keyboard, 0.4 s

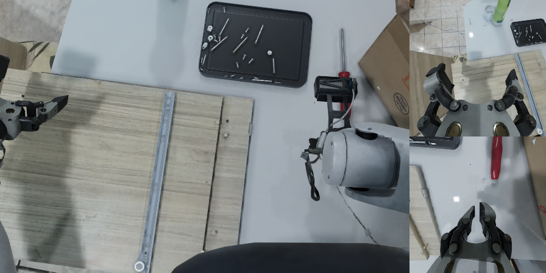R 234 937 210, 5 94 33, 100 -3 -6, 10. L -291 809 278, 26 59 76, 95 -4 -30, 121. Camera 997, 0 97 23, 100 0 0

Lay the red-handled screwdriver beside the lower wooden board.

R> d6 r1 w11 k1 l1 z25
